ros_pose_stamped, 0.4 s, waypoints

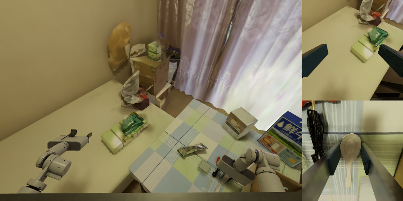R 331 -439 15, 0 0 -100, -67 -75 0, 33. L 530 420 187, 76 1 -65, -1 -100 -4, 94. Base. Camera 57 -2 948, 71 0 -71, 0 -100 0
right_pose: {position: {x: 0.3306, y: -0.4385, z: 0.0155}, orientation: {x: 0.934, y: -0.356, z: -0.001, w: 0.000}}
right_gripper: {position: 0.0325}
left_pose: {position: {x: 0.5296, y: 0.4197, z: 0.1875}, orientation: {x: -0.908, y: 0.014, z: -0.419, w: 0.014}}
left_gripper: {position: 0.0940}
base: {forward: 0.0000, left: 0.0000, turn_left: 0.000}

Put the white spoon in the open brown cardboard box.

right_pose: {position: {x: 0.3314, y: -0.4382, z: 0.0194}, orientation: {x: 0.935, y: -0.355, z: 0.000, w: 0.000}}
right_gripper: {position: 0.0298}
left_pose: {position: {x: 0.5295, y: 0.4197, z: 0.1874}, orientation: {x: -0.908, y: 0.014, z: -0.419, w: 0.014}}
